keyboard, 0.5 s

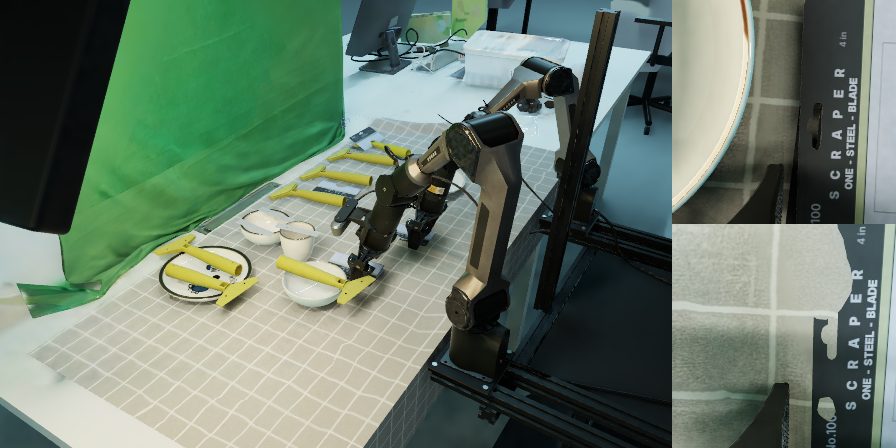R 192 732 1173, -17 98 11, 47 -2 88, 84. L 60 722 1036, -22 94 24, 46 -12 88, 83. Camera 746, 0 52 86, 100 0 0

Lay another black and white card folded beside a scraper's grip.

R> r2 s1 L> f1
